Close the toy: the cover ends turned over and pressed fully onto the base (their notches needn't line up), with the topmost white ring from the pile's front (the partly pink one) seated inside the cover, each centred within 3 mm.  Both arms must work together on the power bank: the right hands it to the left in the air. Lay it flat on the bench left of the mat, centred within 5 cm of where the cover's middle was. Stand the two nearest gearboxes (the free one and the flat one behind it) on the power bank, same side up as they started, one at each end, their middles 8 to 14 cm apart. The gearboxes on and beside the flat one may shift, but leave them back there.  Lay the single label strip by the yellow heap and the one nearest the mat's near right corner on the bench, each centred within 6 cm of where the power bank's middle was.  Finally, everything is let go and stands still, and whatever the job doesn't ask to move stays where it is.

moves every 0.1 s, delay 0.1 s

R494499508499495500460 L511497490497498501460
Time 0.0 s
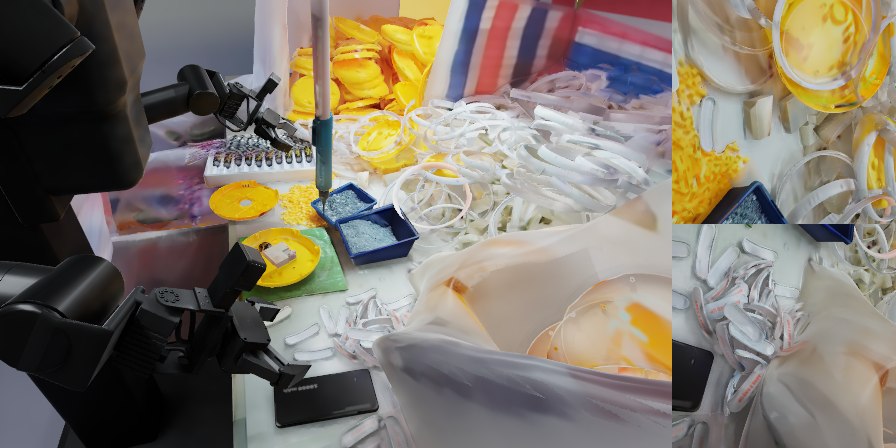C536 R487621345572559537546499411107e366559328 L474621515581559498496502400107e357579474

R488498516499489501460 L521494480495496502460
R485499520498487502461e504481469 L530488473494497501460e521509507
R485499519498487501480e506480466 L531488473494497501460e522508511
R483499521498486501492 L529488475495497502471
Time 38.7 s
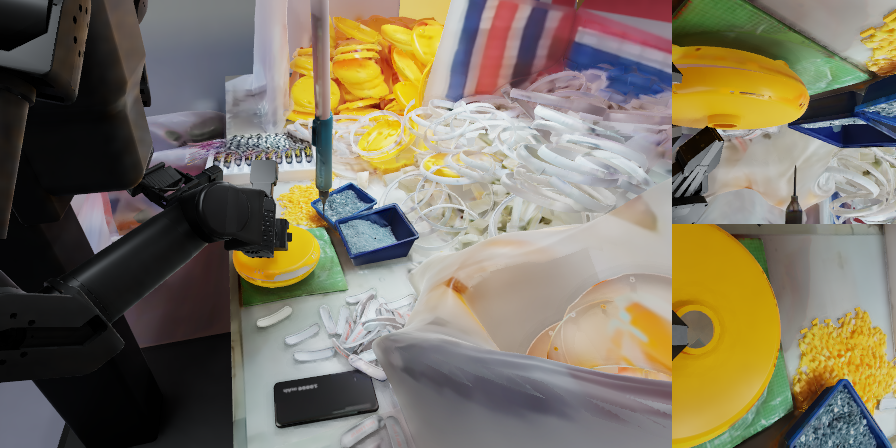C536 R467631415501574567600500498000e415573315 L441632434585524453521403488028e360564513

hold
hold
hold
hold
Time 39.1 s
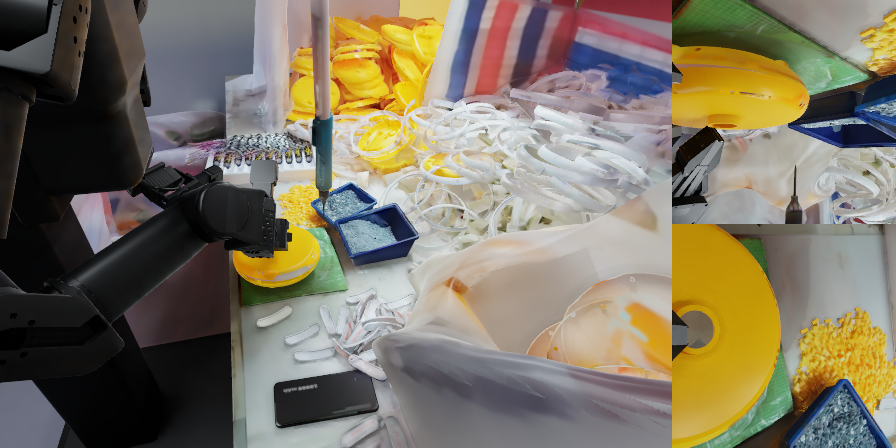C536 R467631415501574567600500498000e415573315 L441632434585524453521403488028e360564513

hold
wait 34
R500504498
R499508496
R498510494
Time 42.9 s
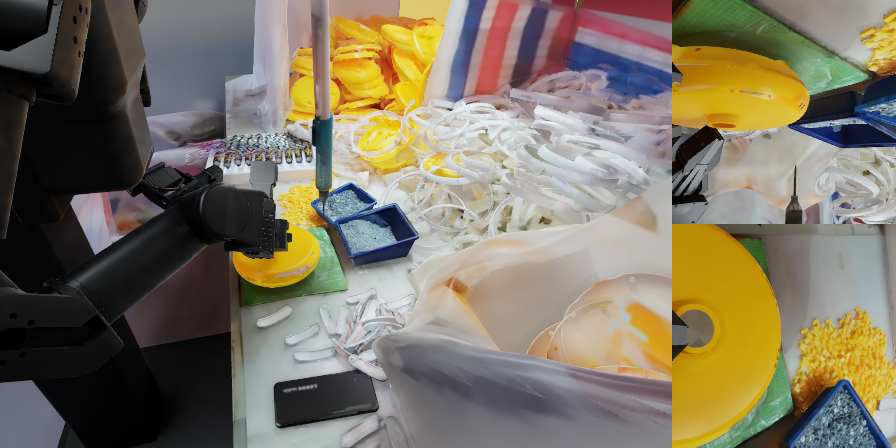C536 R467632415501574567600500498000e414573314 L441632434585524453521403488028e360564513

R498509494
R499508495
R499505496
R499505496
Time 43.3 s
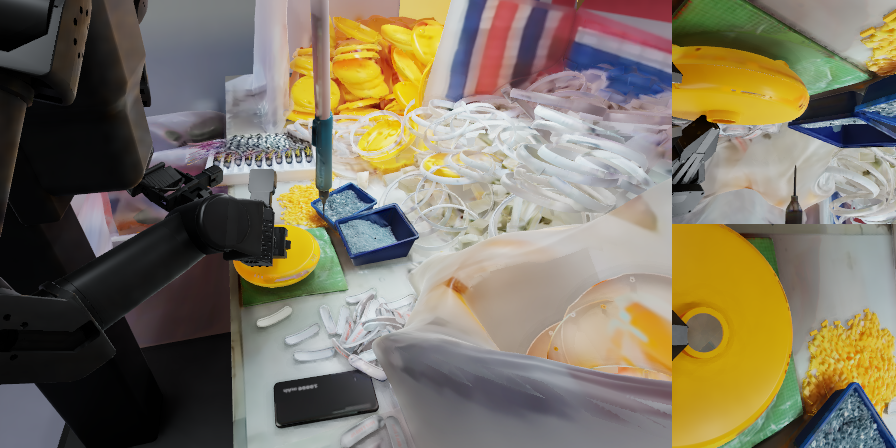C536 R467634414501574567600500498000e413573314 L441632434585524453521403488028e360564513

R499506495
R499508494
R499510493
R499509493
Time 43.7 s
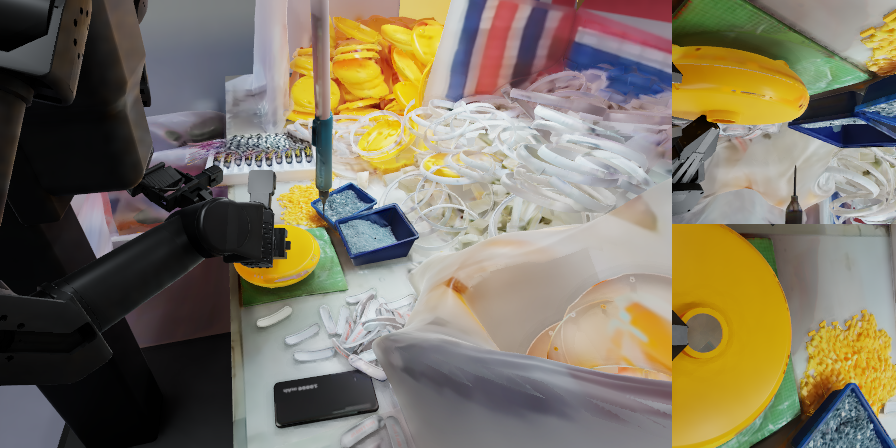C536 R467634414501573569600499499000e413573314 L441632434585524453521403488028e360564513

R499509493
R499509493
R499509493
R499509493
R499509493
R499509493
R499509493
R501498496497503501540 L495491503505505497500
R504486500497504501540 L491482505510510494500
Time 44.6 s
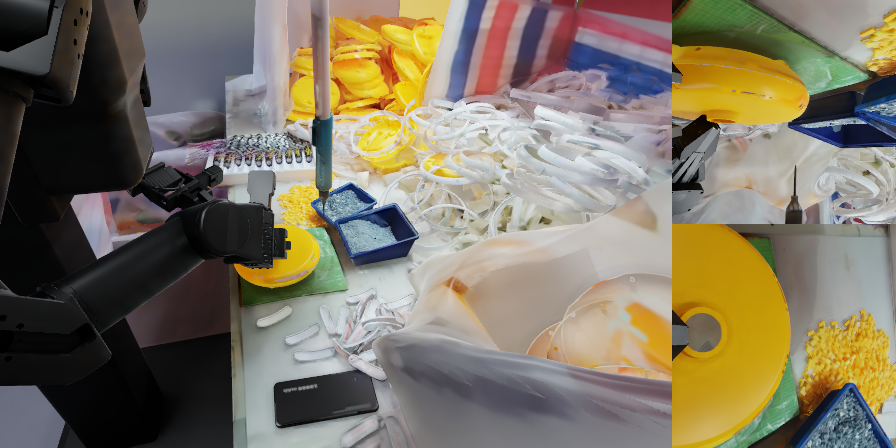C536 R467634414502573568600499498004e412572313 L441631433584524452520403487028e360563514

R506486487497510502540 L488479507512512493500
R509488475499516502540 L488479507511512494500
R508495464498519503540 L490481509511512494540
R506496464497519503538 L493483510512512494540
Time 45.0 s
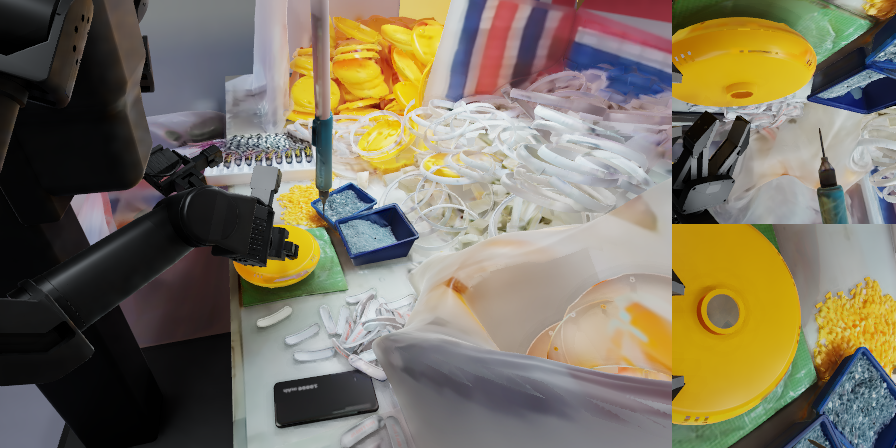C536 R470631407511576564598502482059e407571313 L436623436578524442507405470033e362556522

R506496464497519503523 L499488514512512493540
R506495465498519503510 L504491517511512493538
R507495464498519503500 L509494521512512493527
R507495464497519503500 L512494523512512493515
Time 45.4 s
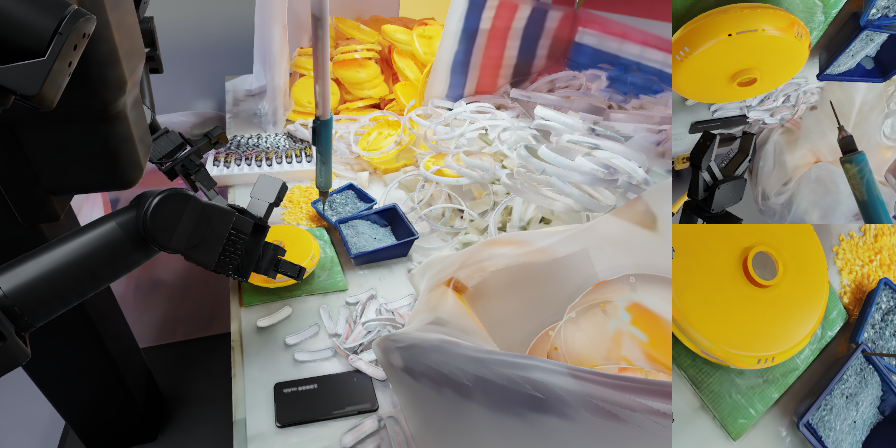C536 R473629393524579556590504456089e395569313 L435618440570527434492411455087e366547530

R508496464497519502500 L512495524512513492500
R508496465498519502500 L512495523512513492500
R508499463498519503500 L513495523513512492500
R509501463497519502500 L513494522512512492500
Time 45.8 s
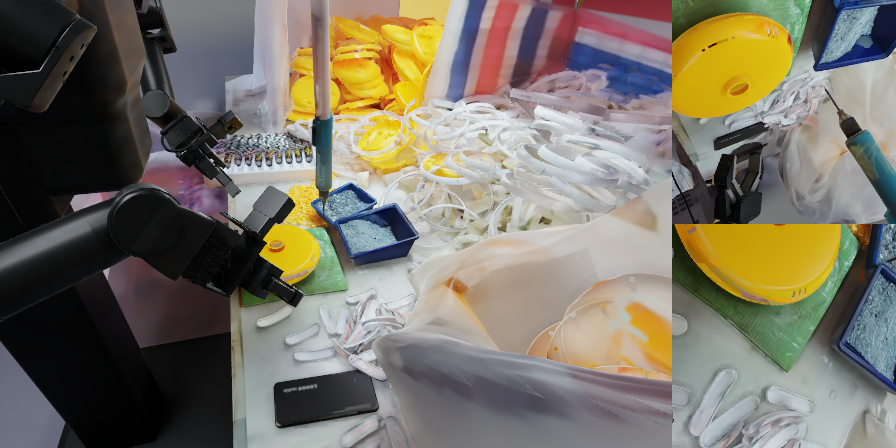C536 R476628378535582545575505434089e386568318 L439617449560532427475421445096e372539536

R506501478498512501500 L509496515507507495500
R505504479499511501500 L509497514507506495500
R508507471498514502500 L508497516509509495500
R506507475498512502500 L509496515508507495500
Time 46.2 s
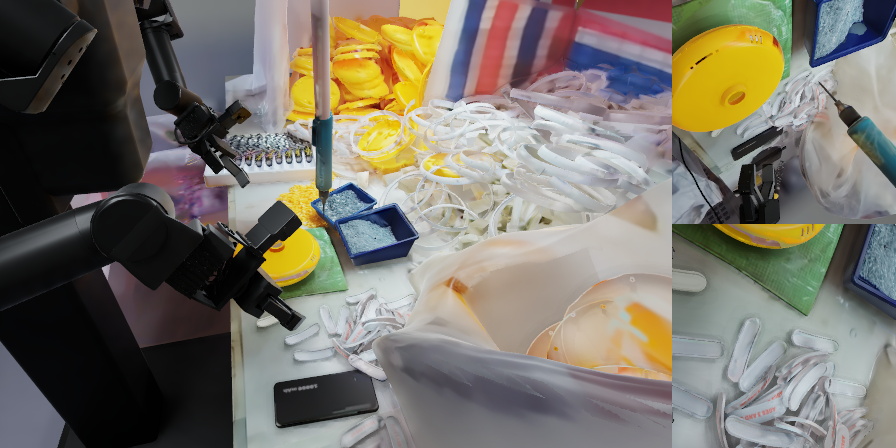C536 R478629367541584535560504420089e381569324 L442616454553537424462430440096e375533539

R507508477499512501500 L509495515508507495500
R509512471499514501500e499504509 L508496515509509495500
R507511474499512502500e502503504 L509496515508508495500
R508510473498512501500 L509496515507507495500
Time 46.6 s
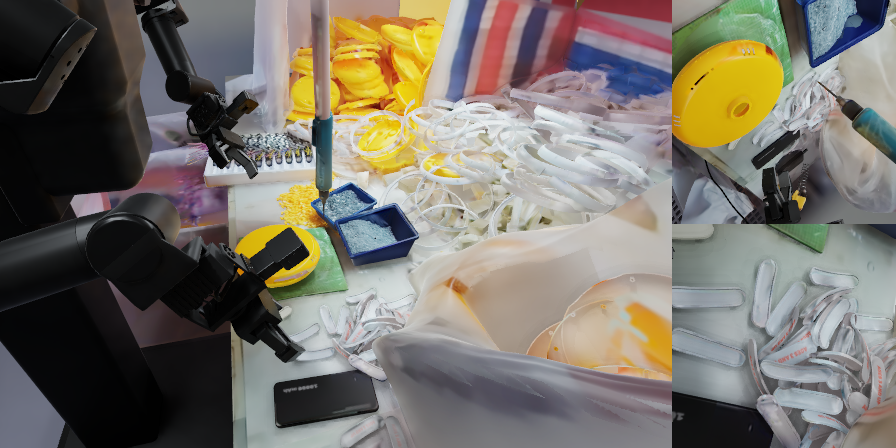C536 R481634356544586526545503411089e380571329 L444614460547542422450440437096e377527541

R509510474498513501500 L508497515508508495500
R508510475499512502500 L509497516508507495500
R506505486499507500500e505503499 L507498511505504497500
R505504488499505500500e504501496 L503500506
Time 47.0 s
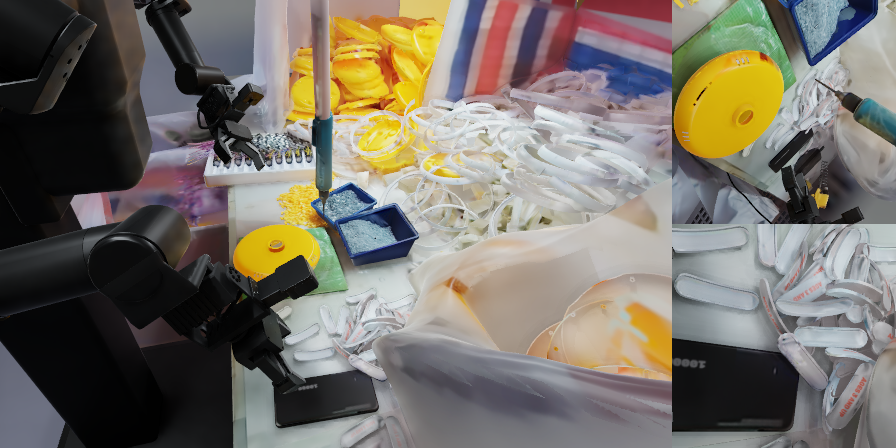C536 R483638347546587516530502405089e381573333 L447613464542546422441449438096e378524542

R503505486499505501500 L501500502
R504505486499506501500 L501501502
R505503490500505500500 L501501502
R504503492500504500500e504500495 L501500502
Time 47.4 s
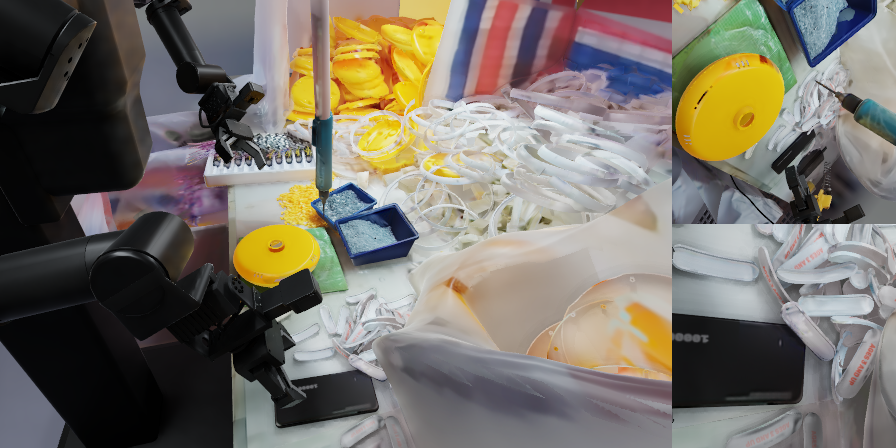C536 R484640342546588512523501403089e382574333 L447613465542547422440450438096e379523542

R503502493500503500500e504499491
R503502492499502500500
R502502493499503500500
R502502494500503500500
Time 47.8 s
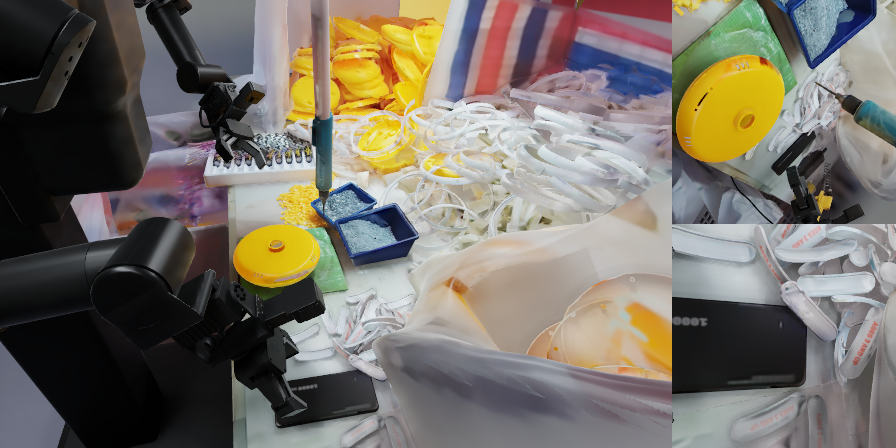C536 R485641340546588509519500402089e383574332 L447613465542547422440450438096e379523542

R502501495500503500500e504499493
R502501497e503498492
R501499497
hold
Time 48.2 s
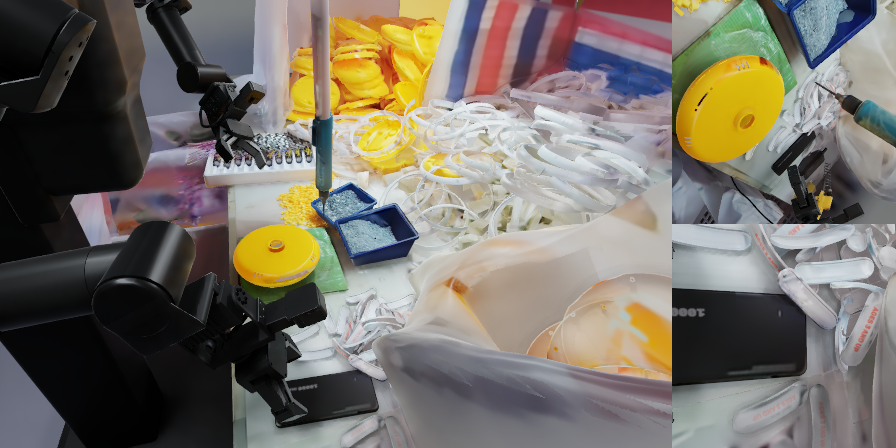C536 R486641338547588508516501401089e384574331 L447613465542547422440450438096e379523542

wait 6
R505508501
R509515501
R510515502500499500500
R508512502e510501491
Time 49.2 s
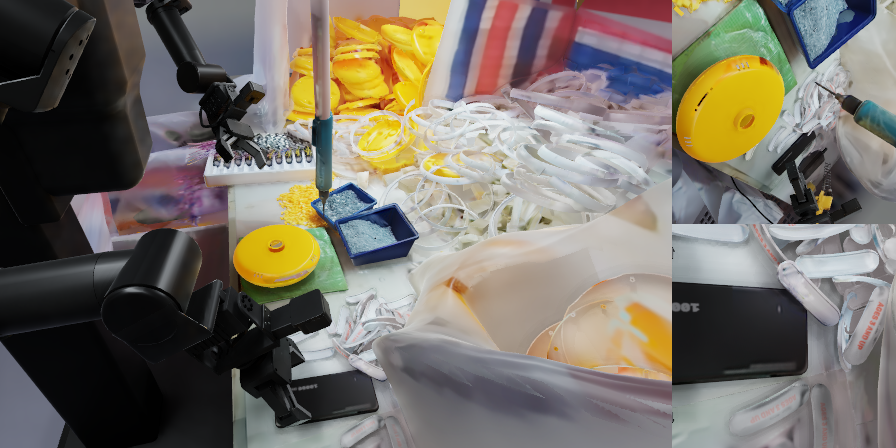C536 R487645338546588508516500401089e385574330 L447613465542547422440450438096e379523542

R506510502e509499490
R505509501
R504507501
R503504501
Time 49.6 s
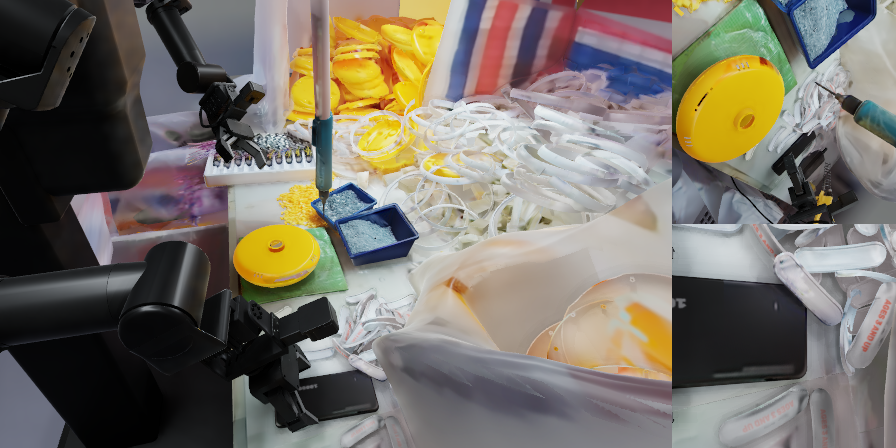C536 R489649338546588508516500401089e388574328 L447613465542547422440450438096e379523542

R503504501
R504505501e506499492
R504505501e507498491
R503505500
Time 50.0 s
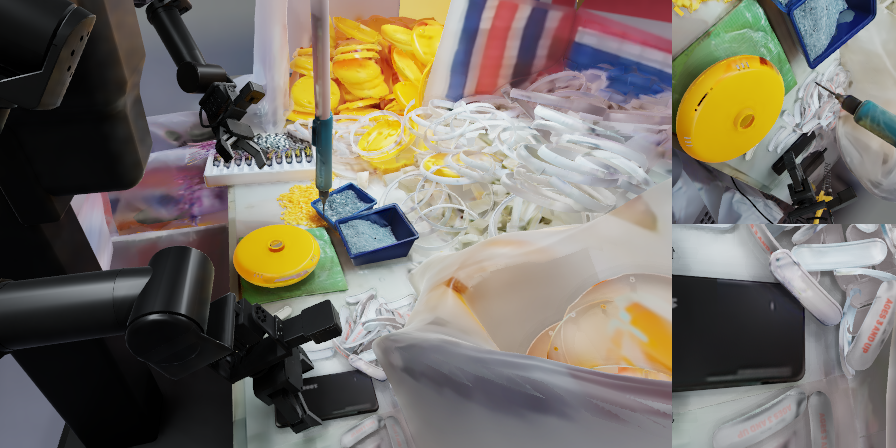C536 R491650339547588508516500401089e390575327 L447613465542547422440450438096e379523542

R502503501
R502501501
hold
hold
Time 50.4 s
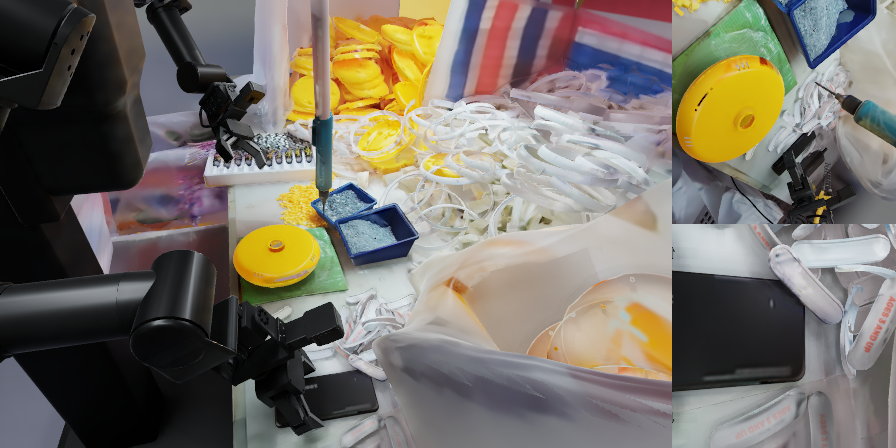C536 R491651338546588508516500401089e390574325 L447613465542547422440450438096e379523542

hold
R501500501500500500473
R500500501500500500473
R500500500500500500480
R500500500500500500486
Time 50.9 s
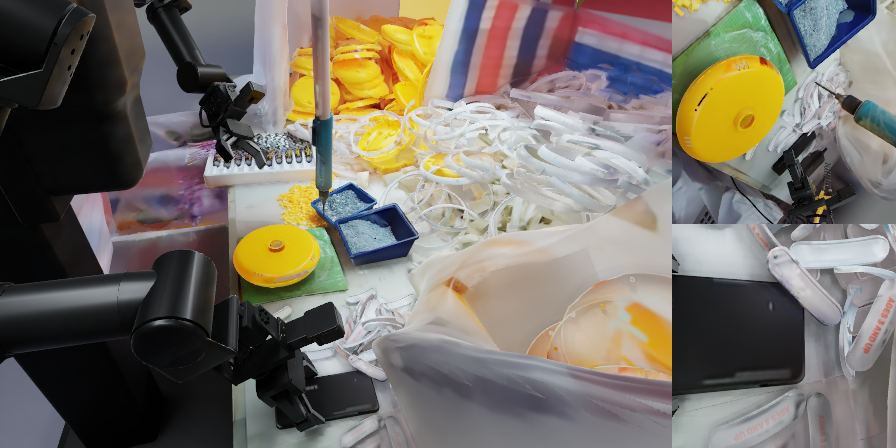C536 R491651339547588508516500401076e390574326 L447613465542547422440450438096e379523542

R500500500500500500486
R500500500500500500486
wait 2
R495500499
R489500498
R485500497
R485499497
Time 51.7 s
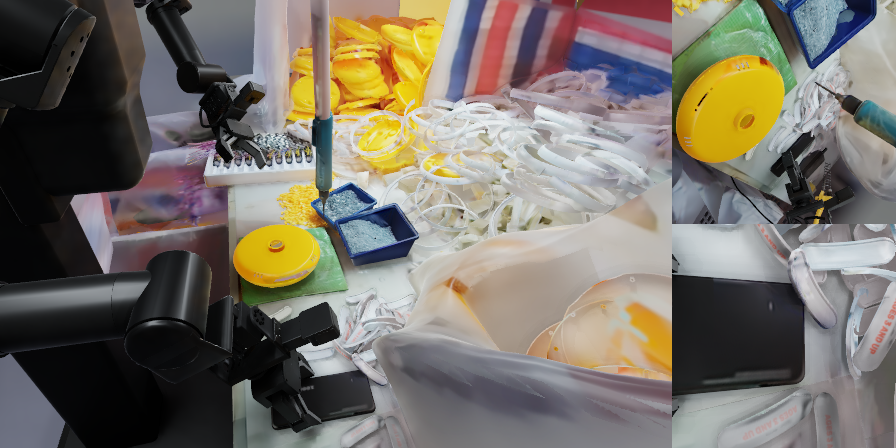C536 R489651338547588508517500401076e389573325 L447613465542547422440450438096e379523542

R487490498e489490491
R490480498e490489490
R494471497
R496468497
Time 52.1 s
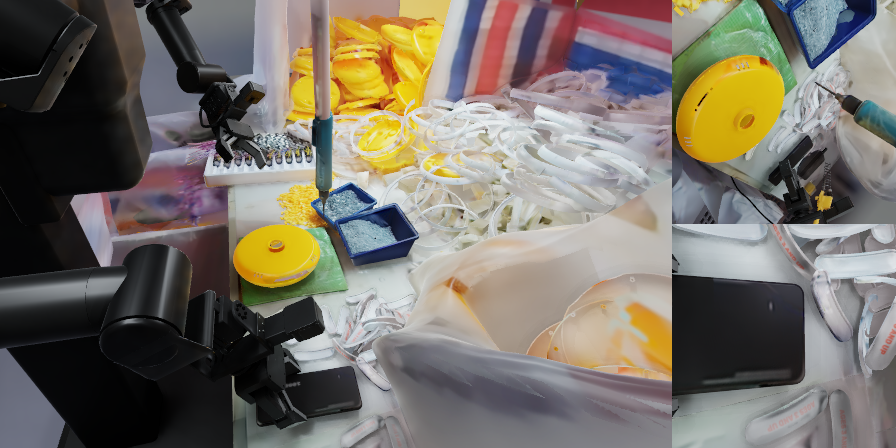C536 R484646338546589508517501401076e384570323 L447613465542547422440450438096e379523542

R499479499
R501492499
hold
hold
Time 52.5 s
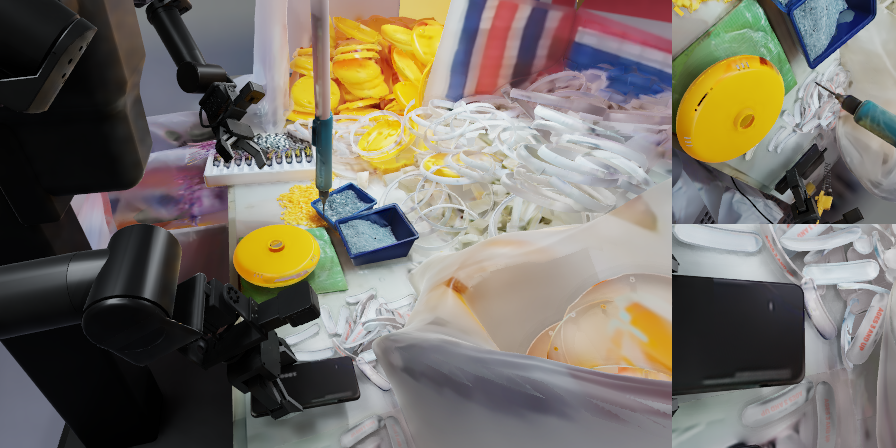C536 R483640337546588508517500401076e383568321 L447613465542547422440450438096e379523542

hold
R496492510500492500490 L500501500504505497500
R492486519500484500490 L500501500509510494500
R489483524500480500490 L502499500511512493500
R488484523499480500490 L502498500512512493500
R488484523499479500490 L502498500512512492500
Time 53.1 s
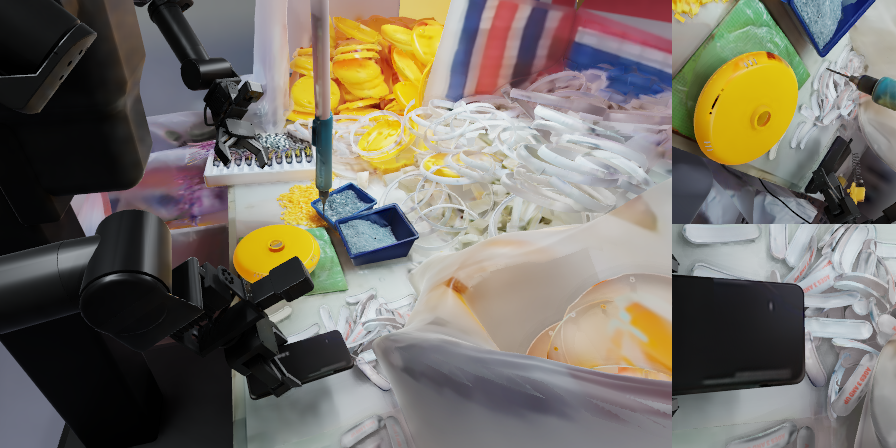C536 R480634345544588518536501407076e384563314 L446614466534554423428462441096e379522542

R489485523500479500490 L502498500511512492500
R489487525499480500490 L501499499511512493500
R489489526499480500490 L501498499511512493500
R490492530500480500490 L501498499511512493500
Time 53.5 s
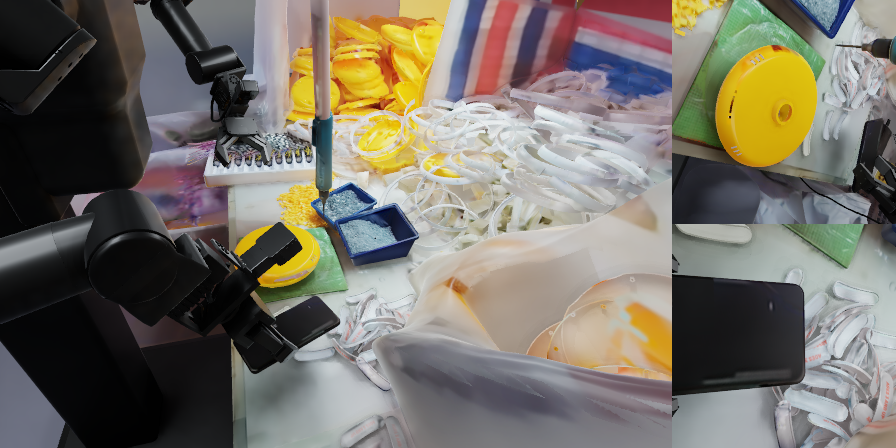C536 R476629355537588529561500421076e389555303 L446614466527564428416480450096e380520543

R491494531500480500490 L501498499511512493500
R492495534500479500490 L501498499511512492500
R494496535500479499490 L502498498511512492500
R494496535500480499490 L501498498506507496500
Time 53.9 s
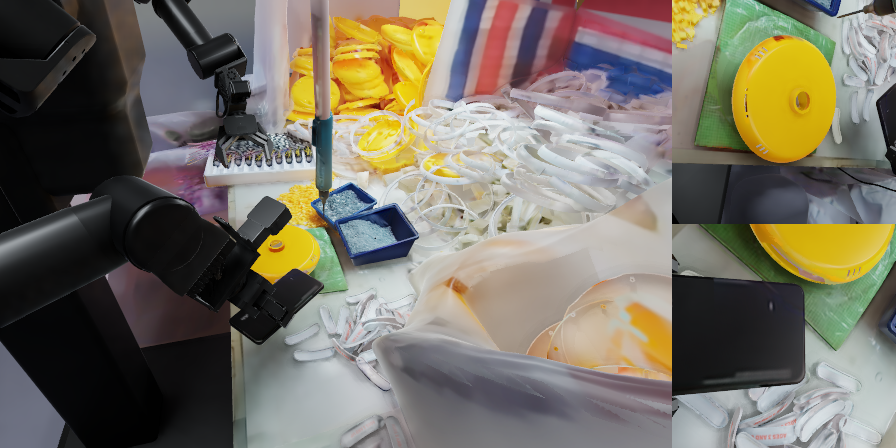C536 R472627367527588538581501441076e401552296 L446615466522573435407497464096e381520543

R493496535500480499490 L502497497
R494496535500480499490 L500499498
R494496535500480499490
R495496535500480499490
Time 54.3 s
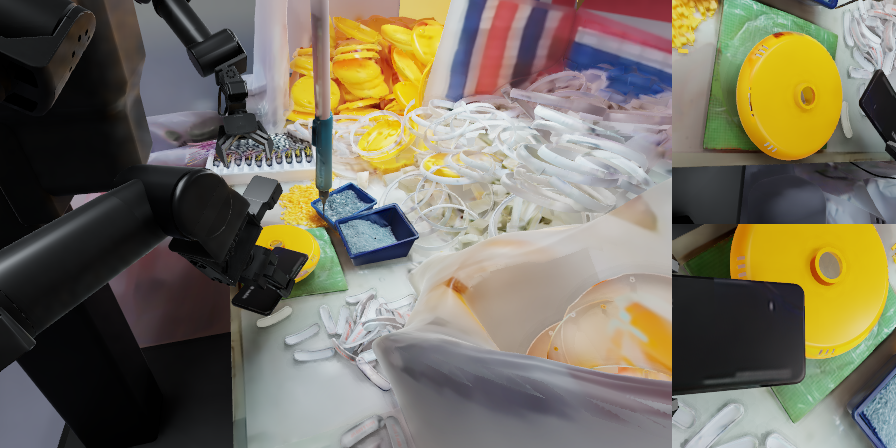C536 R468626381515588544594501465076e417552294 L447614466522575437405500468096e381520543

R496496535500480499490
R497496535500480499490
R497497536500481498490
R499498526500488498490
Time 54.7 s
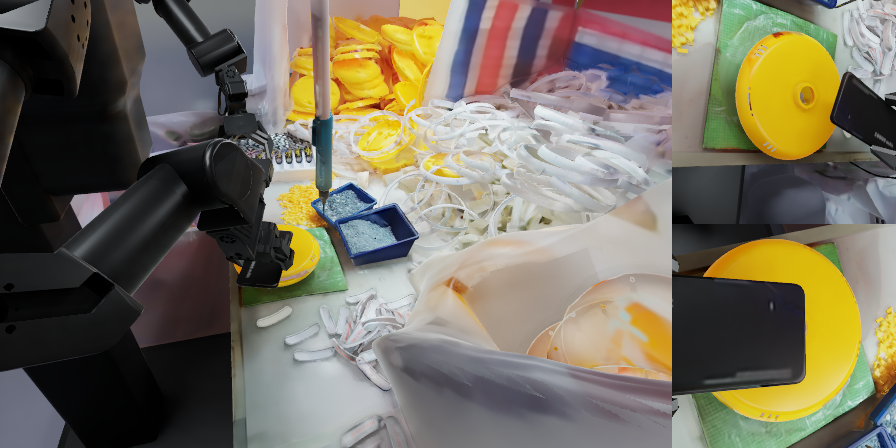C536 R465625395502588547600501492076e432556299 L447614466522574437405500468096e381520543

R498498527500490499490
R496499532500488500490
R495498537501486499490
R497499536501487499490 L502504496
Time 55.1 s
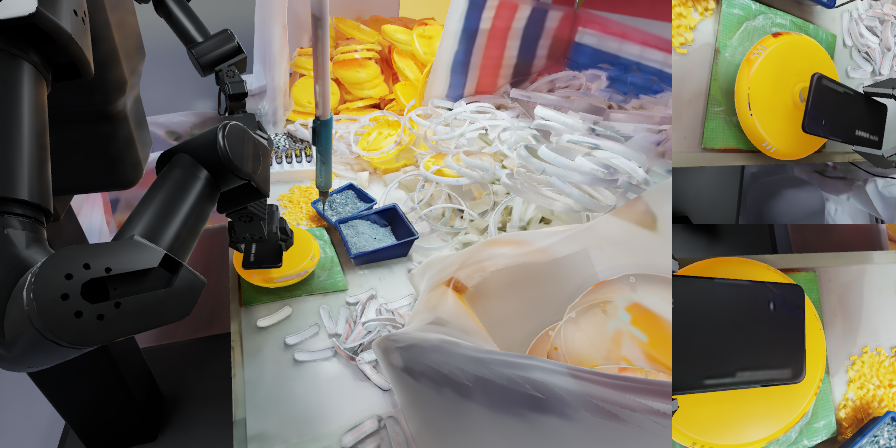C536 R463625407494588547600501509076e442561307 L447614466522574437405500468096e381520543

R496500536500488499490 L503509493
R496500538500489499490 L503511491
R497499527500492499490 L502508495
R497500526500495499490 L502508494
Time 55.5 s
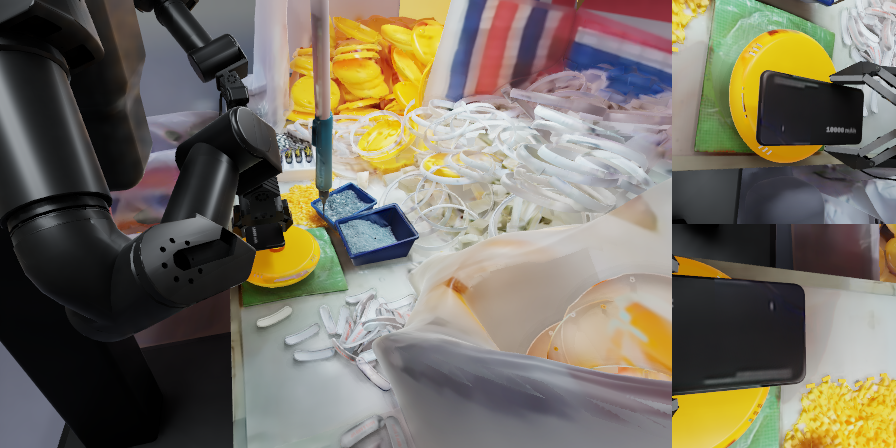C536 R460625420487588545597501525076e452566319 L448616463522574436405500468096e381525542

R494501530500495499490 L502511494
R491499535501494500490 L502511492
R494499525500496499490 L502508495
R496500520 L502507496
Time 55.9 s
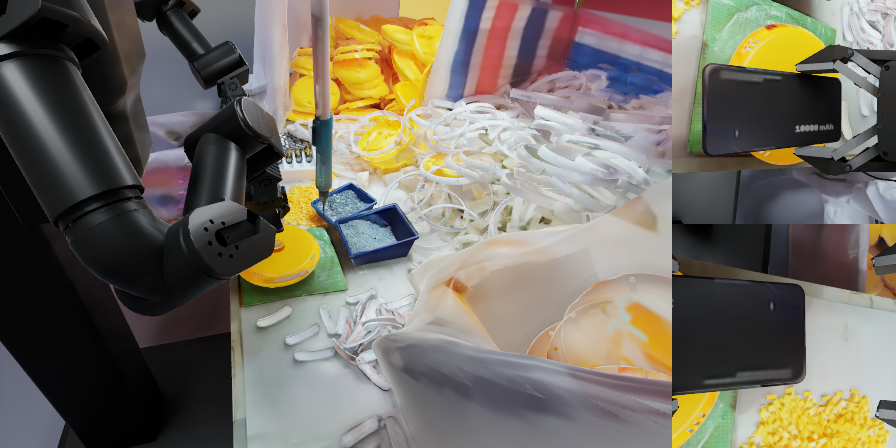C536 R458625432484588545595501532076e457569330 L448620460522574436405500468096e381531541

R495500519 L502507497
R495499519 L501507497
R497499515 L501506498
R498500512 L501505499
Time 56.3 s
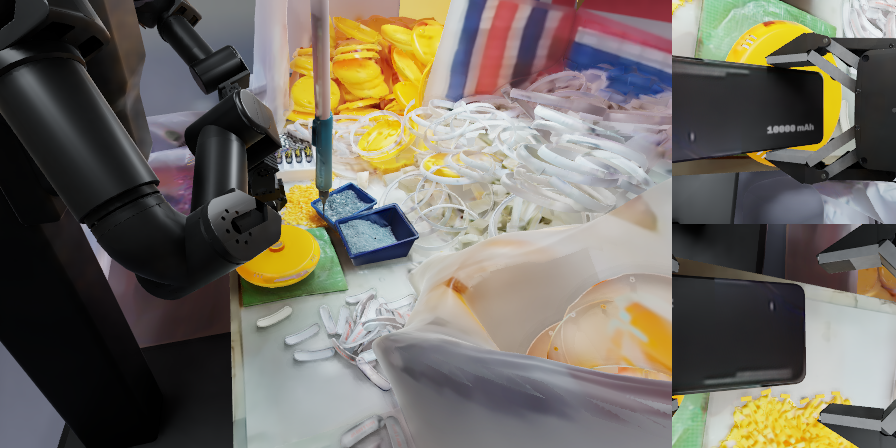C536 R455625439484588544595501532076e458571337 L449622458522574436405500468096e382534540

R499500510 L501504499
R499500508 L501504500
R500500507 L501503500
R500500506 L500503500
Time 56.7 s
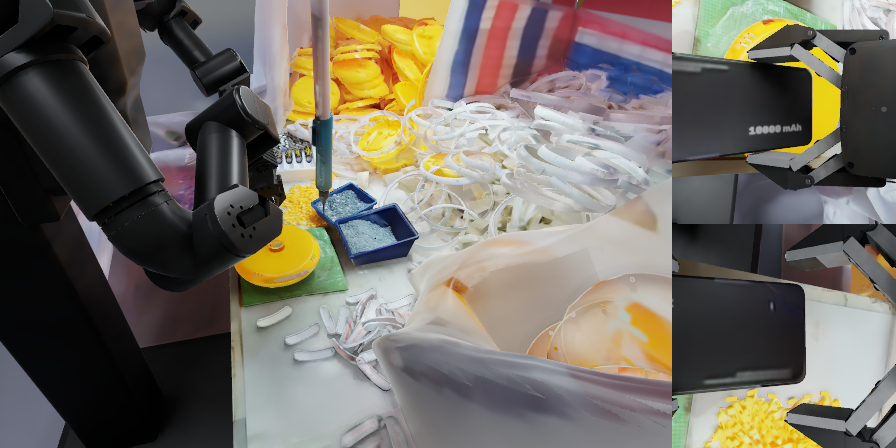C536 R454625442484588544595501532076e458572341 L449623457522574436405500468096e382536540

R499500506 L500503500
R499500507 L500503500
R500500505 L501503501
R502500502 L500502502
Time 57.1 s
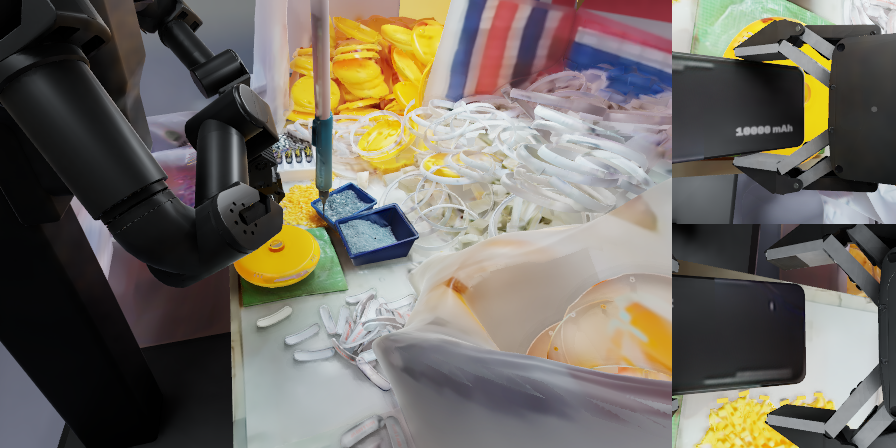C536 R453625444484588544595501532076e458573344 L450624457522574436405500468096e382537539

R502500500 L500502502
L500502502
L500502502
hold
hold
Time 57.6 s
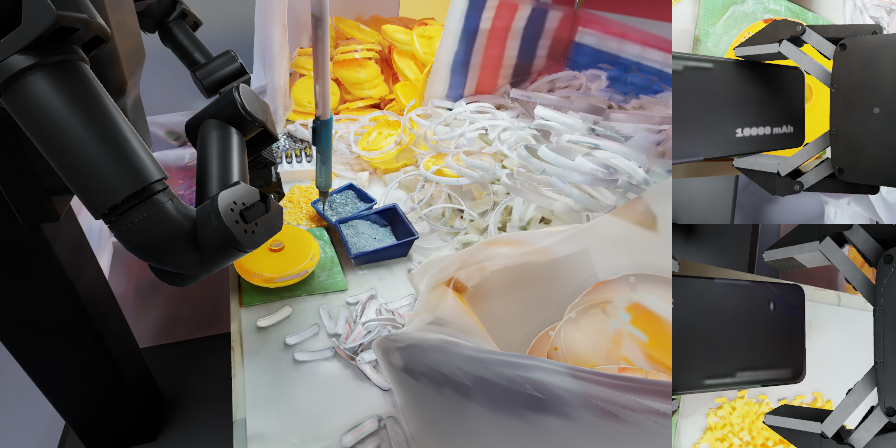C536 R454625445485588544595500532076e458573344 L450624457522574436405500468096e382537539

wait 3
L499500500500500500466
L499500500500500500466
L499500500500500500474
L499500500500500500487
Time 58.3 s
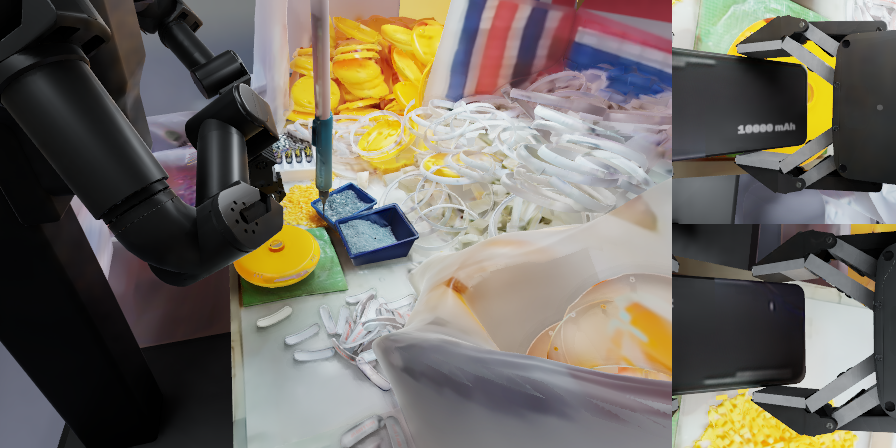C536 R454625445485589544595500532076e458573344 L450624457522574436405500468076e382537539

L500499500500500500487
L500499500500500500487
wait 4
R500500500500500501518
R500500500500500501518
R500501500500500500515
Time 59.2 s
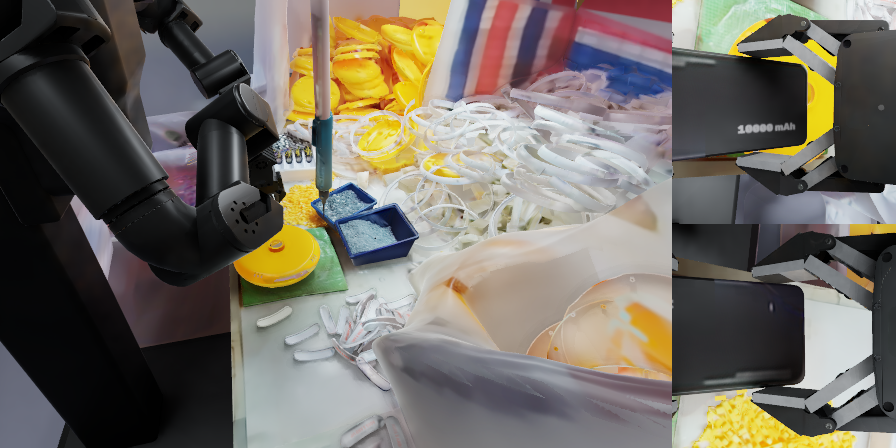C536 R454625445485588544595500533083e458573344 L449624457522574437405500468076e382537539

R500501499500500500505
hold
hold
hold
R504493487500501500460
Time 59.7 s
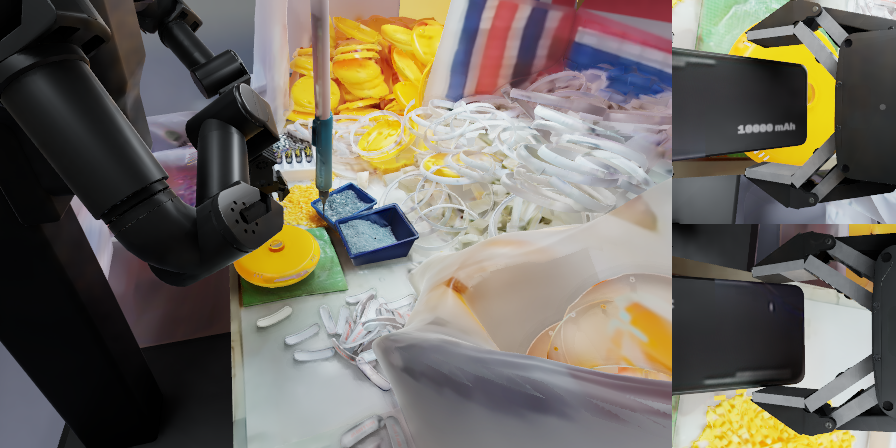C536 R454625445485588544595500533093e458573343 L449624457522574437405500468076e382537539

R509486475500501500460
R508487478500501500460
R508496476500504500471
R509500470500506500482
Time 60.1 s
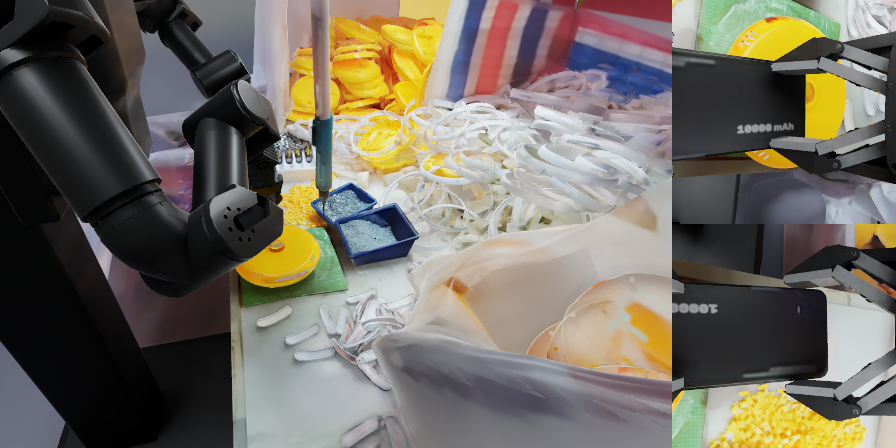C536 R457621437485588545595500531049e458571336 L449624457521574437405500468076e382537539

R510503463499507500491
R506502475500505500500
R505502475500506501500 L497503509500501500490
R506502469500507501500 L493505519
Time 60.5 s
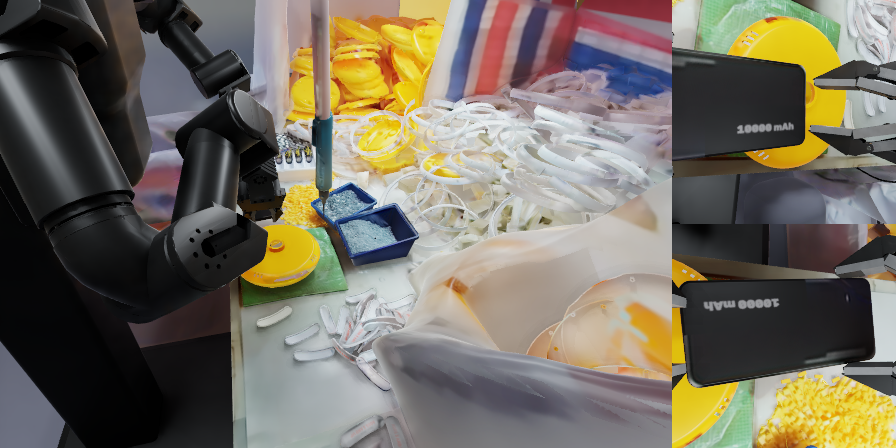C536 R460622426489588545597500523036e453568324 L449624457521574436405500468076e382536539

R508504462499509500500 L490509527501502501490
R505503473499506500500 L491507520
R502504474500507501500 L492507520
R503503469500511500500 L490507522501501500490
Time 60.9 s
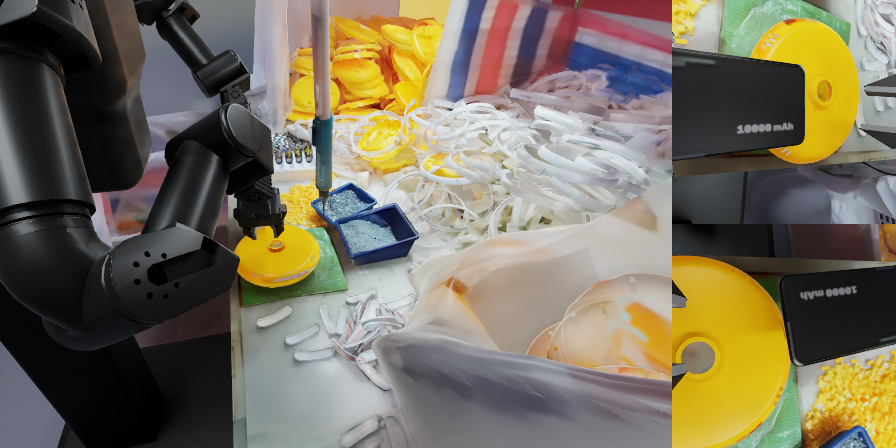C536 R463623414494589546599500513036e446565314 L447625464520574435404500470076e381532541

R501506461499513501500 L488509528501502501490
R499504475500508501500 L491507519
R498505474499509501500 L492508521
R498504469500513501500 L489509525501502501490
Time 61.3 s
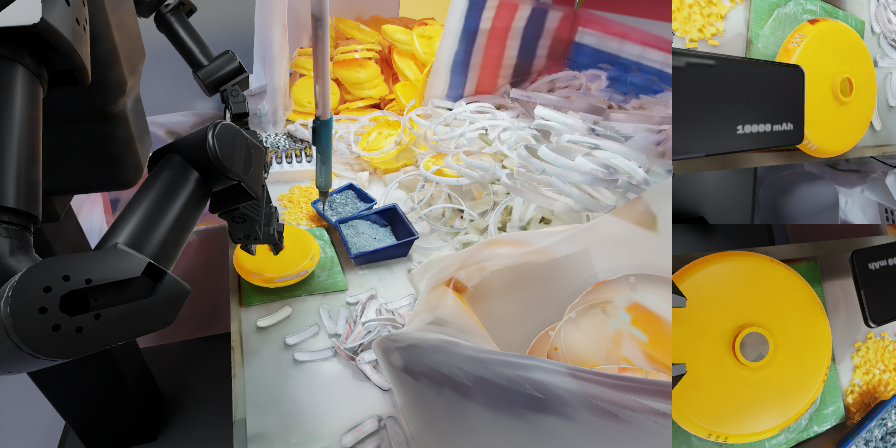C536 R464624402500589546600500499036e435562304 L444627472519573435404500472076e380528542

R496505469499513501500 L488511527
R495506468499513501500 L491513524501501501490
R495506466500515501500 L491516521
R495506468499513501500 L492516519
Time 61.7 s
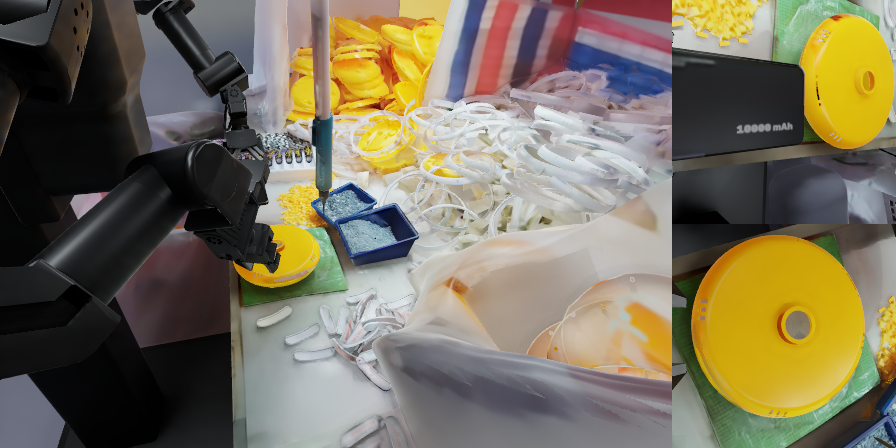C536 R464625390509589546598500480036e423558298 L441631481517574435403501475076e380527542

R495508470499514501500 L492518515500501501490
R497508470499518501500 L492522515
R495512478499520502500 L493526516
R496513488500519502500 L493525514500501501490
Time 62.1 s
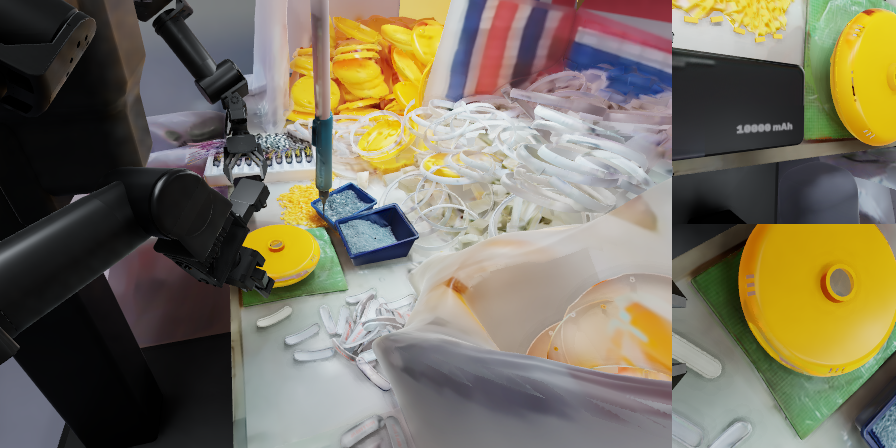C536 R464628379519589541591500459036e408554296 L439638488516574435403500476076e379531541

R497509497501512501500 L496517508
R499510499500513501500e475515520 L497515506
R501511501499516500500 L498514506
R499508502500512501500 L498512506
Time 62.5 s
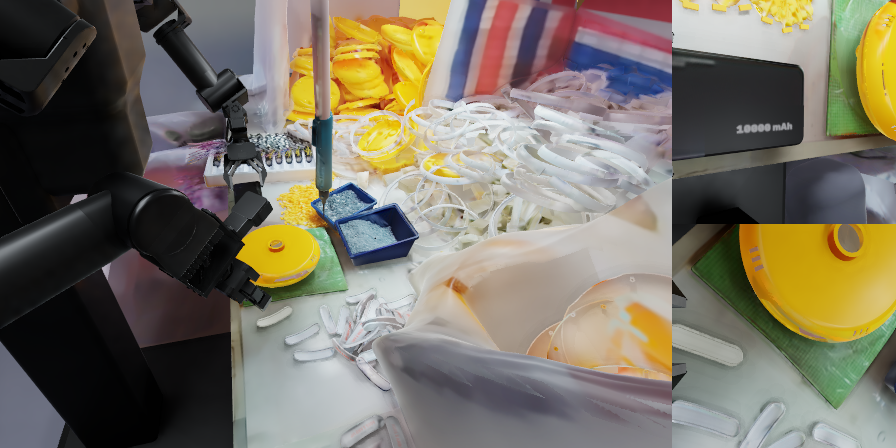C536 R464632377527589536581500441036e396559302 L437645491515574434403500477076e379537539

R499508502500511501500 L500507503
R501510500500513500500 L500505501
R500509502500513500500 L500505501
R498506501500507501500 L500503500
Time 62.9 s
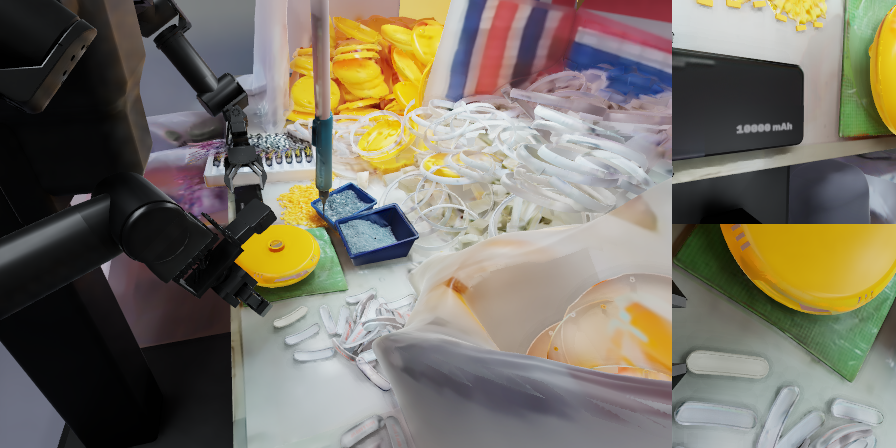C536 R464636377532590531569500428036e389564311 L436648492515574435403500477076e380539538

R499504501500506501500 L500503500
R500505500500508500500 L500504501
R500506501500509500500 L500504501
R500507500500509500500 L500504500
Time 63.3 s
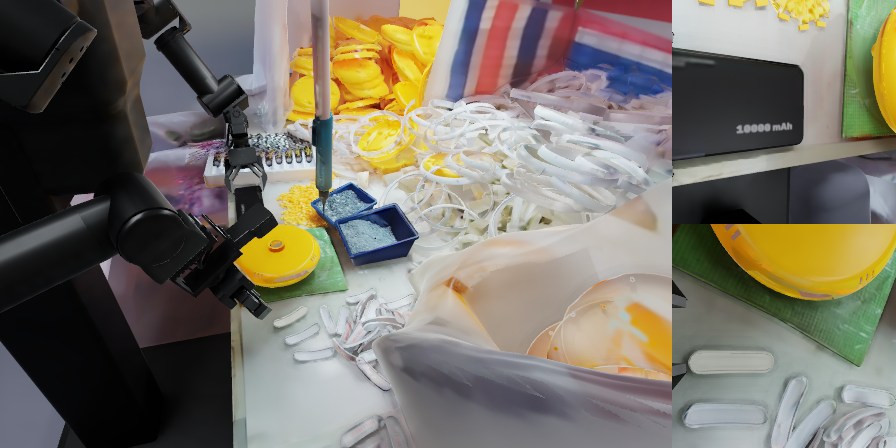C536 R464638378535590527561500421036e384566317 L437649492515574435403500477076e380541537

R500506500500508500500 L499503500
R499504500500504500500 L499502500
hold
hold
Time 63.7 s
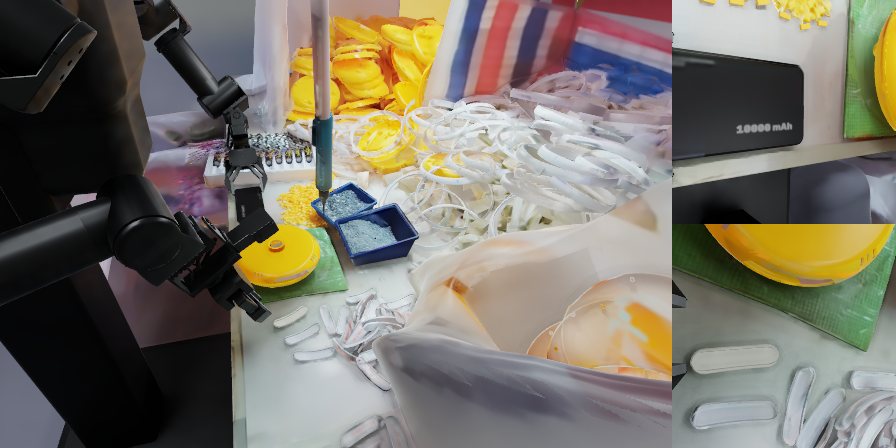C536 R464640378537590525555500416036e381567322 L437649492515574434403500477076e380541537

hold
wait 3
L500501501500500500515
L500501501500500500515
L500500500500500500513
